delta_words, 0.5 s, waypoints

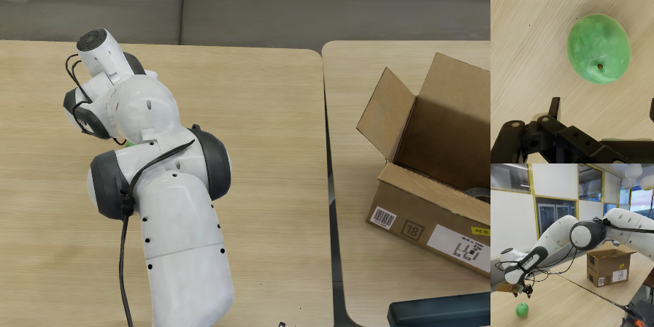R -251 1189 947, 19 98 11, -56 1 83, 89. Camera 1300, 0 82 57, 100 0 0

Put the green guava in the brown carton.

R left 15 down 2 near 6 tipaway 1
